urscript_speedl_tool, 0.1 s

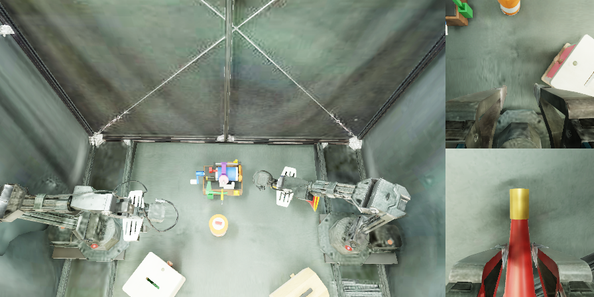R 275 1195 414, 20 95 24, 26 -29 92, 28. L -239 1008 234, 30 95 0, 0 0 -100, 32. Camera 1245, 1 89 45, 100 -1 0

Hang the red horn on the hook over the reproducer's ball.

speedl(in_tool([0.003, 0.002, -0.004, 0.69, -0.03, 0.14]), a=5) # right
rq_move(255) # right
speedl(in_tool([0.000, 0.000, 0.000, 0.00, 0.00, 0.00]), a=5) # left
rq_move(96) # left
